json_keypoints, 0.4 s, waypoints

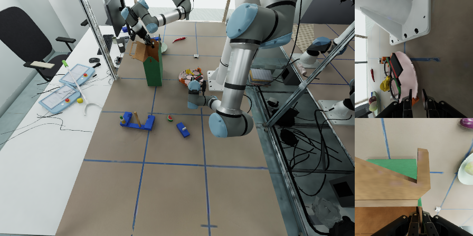R 629 -140 246, -52 -5 -85, 4 -100 3, 4. L 283 138 65, -3 -73 -68, 2 68 -73, 26. Camera 388 1115 996, 1 -56 -83, -100 -3 1
{"right": {"points": [691.3, -134.1, 348.1, 628.8, -127.9, 245.1, 629.7, -152.0, 246.0]}, "left": {"points": [286.5, 225.3, 147.6, 283.8, 153.8, 48.5, 282.9, 122.0, 82.3]}}

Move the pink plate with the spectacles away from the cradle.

{"right": {"points": [688.9, -134.1, 338.3, 626.7, -130.9, 235.2, 627.6, -150.9, 236.0]}, "left": {"points": [286.7, 225.9, 147.7, 283.6, 154.6, 48.4, 282.8, 122.6, 82.3]}}
